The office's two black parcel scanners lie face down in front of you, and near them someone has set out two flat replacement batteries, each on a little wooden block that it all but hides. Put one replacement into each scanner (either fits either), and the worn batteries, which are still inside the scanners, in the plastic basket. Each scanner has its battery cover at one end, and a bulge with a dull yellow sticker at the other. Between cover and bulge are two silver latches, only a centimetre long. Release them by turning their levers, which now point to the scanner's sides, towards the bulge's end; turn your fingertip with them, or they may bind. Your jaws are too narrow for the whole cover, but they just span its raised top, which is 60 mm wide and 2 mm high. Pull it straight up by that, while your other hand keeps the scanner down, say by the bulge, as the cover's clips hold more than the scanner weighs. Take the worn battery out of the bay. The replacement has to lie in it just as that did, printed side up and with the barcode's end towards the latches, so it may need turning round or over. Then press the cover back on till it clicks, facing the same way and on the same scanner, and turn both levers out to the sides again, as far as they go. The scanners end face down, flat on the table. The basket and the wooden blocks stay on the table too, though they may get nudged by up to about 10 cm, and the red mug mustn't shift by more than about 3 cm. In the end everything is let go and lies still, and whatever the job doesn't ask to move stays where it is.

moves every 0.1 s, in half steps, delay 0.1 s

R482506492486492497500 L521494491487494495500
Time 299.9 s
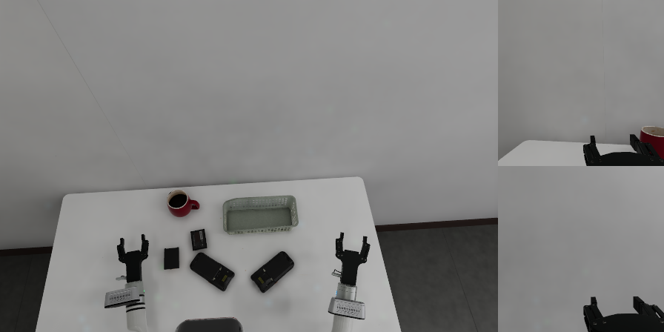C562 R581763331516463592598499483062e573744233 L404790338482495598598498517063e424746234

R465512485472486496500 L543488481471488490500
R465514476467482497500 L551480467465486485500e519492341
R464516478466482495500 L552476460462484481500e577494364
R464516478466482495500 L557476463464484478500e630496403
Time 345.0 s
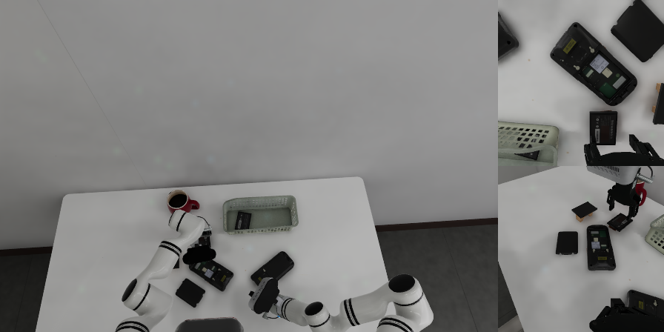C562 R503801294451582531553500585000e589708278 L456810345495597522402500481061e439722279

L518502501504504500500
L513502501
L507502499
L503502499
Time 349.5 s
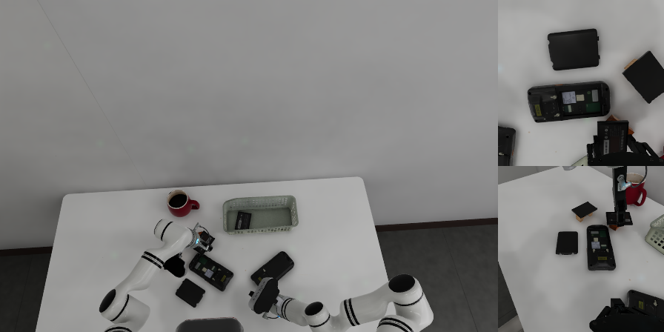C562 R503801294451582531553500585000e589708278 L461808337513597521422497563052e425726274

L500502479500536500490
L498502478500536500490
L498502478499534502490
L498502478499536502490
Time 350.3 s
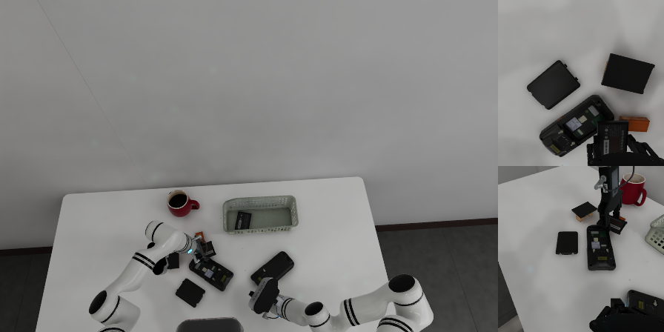C562 R503801294451582531553500585000e589708278 L462809330521597513465495594052e421724273

L501500482499536502490
L501500482499536502490
L501500482502536501490
L502500480502536501490
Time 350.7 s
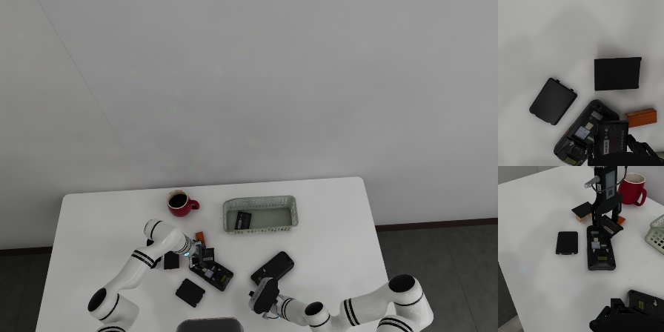C562 R503801294451582531553500585000e589708278 L462809326523597507497494600052e420723274

L500502479499536502490
L500504479499536502490
L503504483499536502490
L500504488499520502490
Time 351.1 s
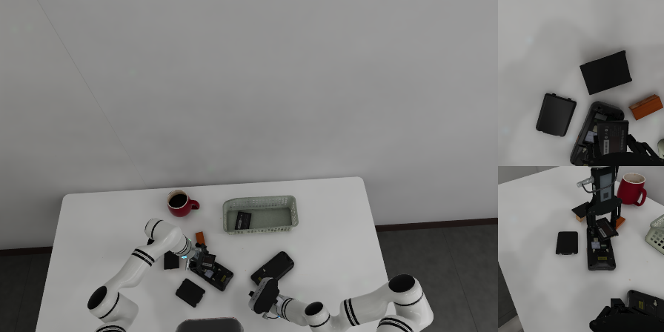C562 R503801294451582531553500585000e589708278 L462809322523597501521494598052e420722275

L502504492500516500490
L502508488500526500490
L501508489500522500490
L504510493498522499490
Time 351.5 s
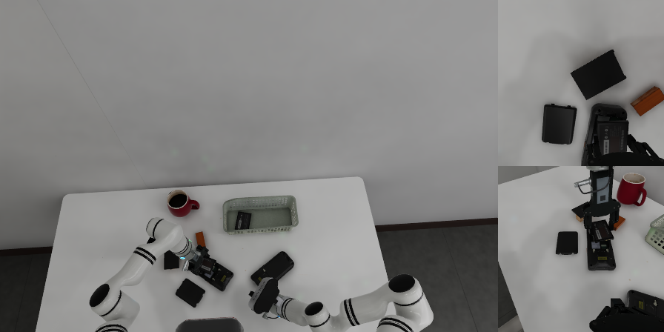C562 R503801294451582531553500585000e589708278 L462810320522597498537494593052e422721276

L503514495499528502490e529500510
L505512498499524502490
L506506497498510499490
hold
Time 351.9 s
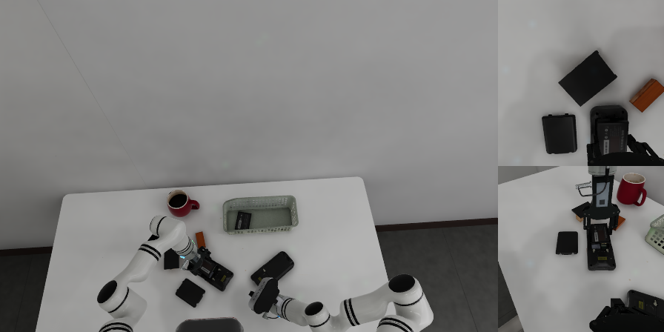C562 R503801294451582531553500585000e589708278 L462813319521598494552494585052e426721278

hold
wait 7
L503506499501502503490
L504512500503502504490
L502512501
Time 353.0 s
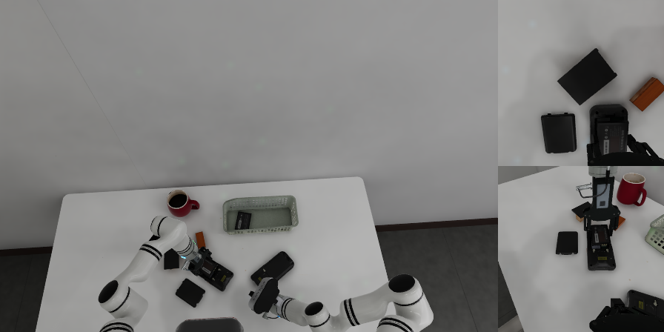C562 R503801294451582531553500585000e589708278 L463813319521598494552494585052e426721278

L499510502
L496510500
L497508498
L499504497
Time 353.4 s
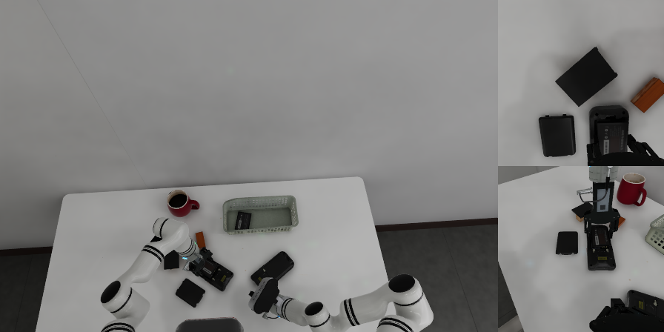C562 R503801294451582531553500585000e589708278 L464815319520598494552494585052e427722277

L498502495
L499502493
L496502491
L496502495496500503490
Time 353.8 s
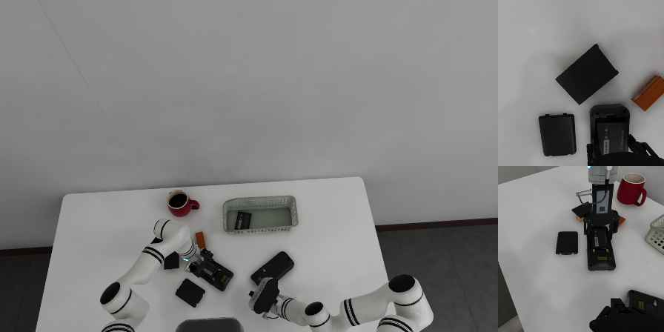C562 R503801294451582531553500585000e589708278 L464815318520598494553494585052e427722277

L494502499493500501490
L499502502491502500490
L501502503491500500490
L501502503495500502514
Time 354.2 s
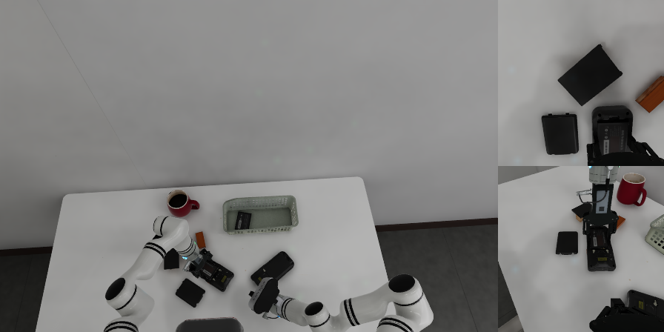C562 R503801294451582531553500585000e589708278 L464816318521597488553499585052e431720279

L501500503499500502510
L500500500500502500508
hold
hold
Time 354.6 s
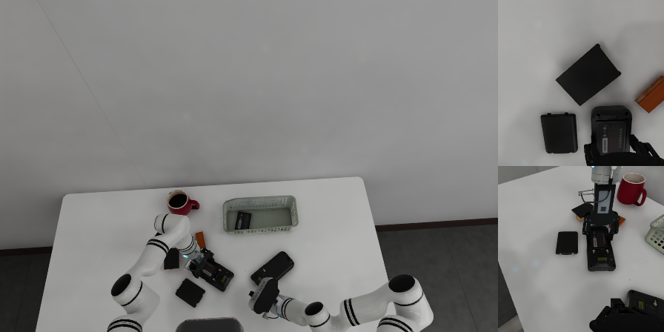C562 R503801294451582531553500585000e589708278 L464816318521597488553500585061e434718281

hold
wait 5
L499490502
L499480502
L483482477505498507500
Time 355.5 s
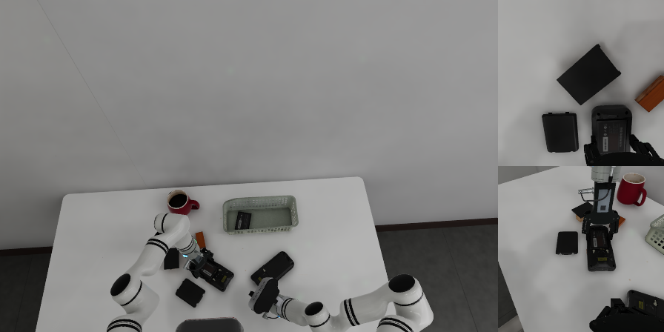C562 R503801294451582531553500585000e589708278 L464814318521597487553500585061e430719279

L465488448510498515500
L461496446507502513500
L464502454505502512500
L468502459508500511500
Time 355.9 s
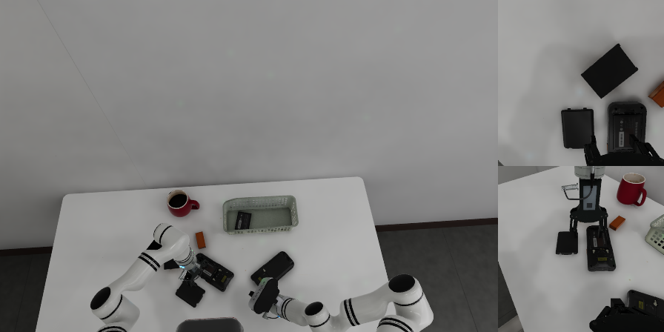C562 R503801294451582531553500585000e589708278 L459812310512599492553500585061e420724273

L471502458506500510500
L475502467505500507500
L482502474503500506500
L486508480503500506500
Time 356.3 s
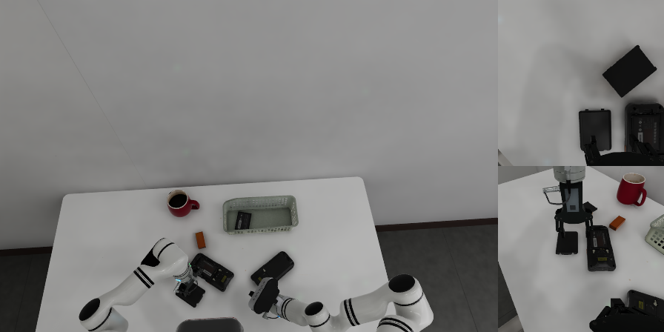C562 R503801294451582531553500585000e589708278 L454812303506600497553500585061e415726268

L492510486
L493510487503498504500
L492510489e502514485
L495510488503500504500
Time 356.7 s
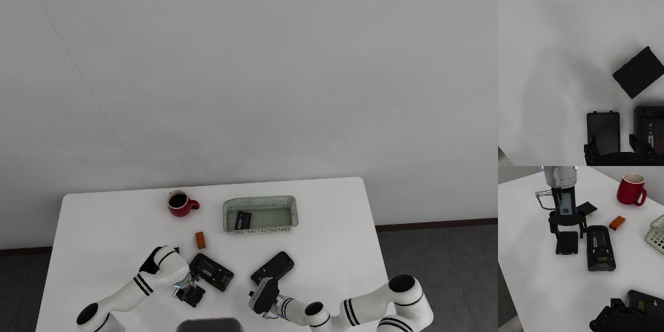C562 R503801294451582531553500585000e589708278 L452814300502600499553500585061e413728265

L496510486
L499508490
L497504496
hold
